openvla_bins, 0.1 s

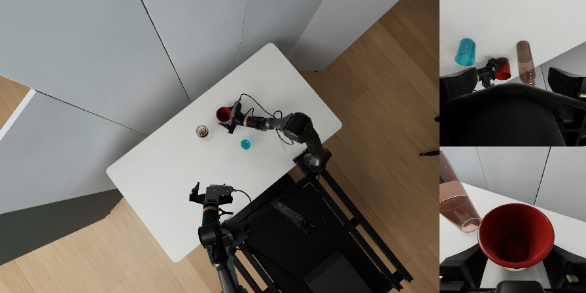R 21 -164 1144, -85 -23 47, 31 -95 9, 81. L -35 162 852, -2 -50 87, -99 -7 -7, 99. Camera 1164, 0 -8 -100

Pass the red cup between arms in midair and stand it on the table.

128 128 128 128 128 128 254 128 128 128 128 128 128 255
